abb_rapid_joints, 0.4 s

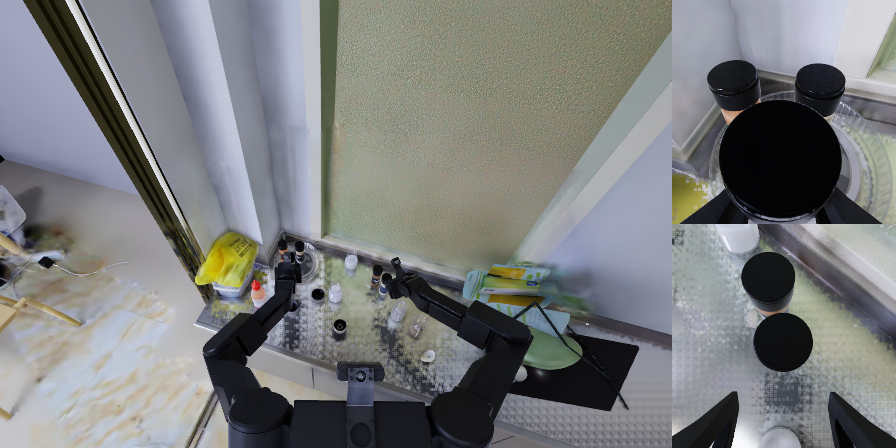R joints -61 41 83 -90 -74 -24 41, 541 -183 129, 52 24 -82, 42 -91 0, 56. L joints 44 -27 -61 69 58 34 -12, 645 220 109, 91 0 -41, 0 -100 -1, 37. Camera -110 68 1275, 64 -2 -77, 0 -100 3
T_ROB_R: MoveAbsJ [-60.8,41.2,83.1,-89.7,-73.6,-23.9,41.4], vmax, fine, tool0;
T_ROB_R: g_MoveTo 56.1;
T_ROB_L: MoveAbsJ [43.8,-27.5,-60.7,69.0,58.1,34.0,-12.0], vmax, fine, tool0;
T_ROB_L: g_MoveTo 37.3;

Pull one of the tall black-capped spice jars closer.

T_ROB_R: g_MoveTo 57.8;
T_ROB_L: MoveAbsJ [44.5,-22.3,-56.9,52.9,58.3,27.6,-5.9], vmax, fine, tool0;
T_ROB_L: g_MoveTo 24.8;
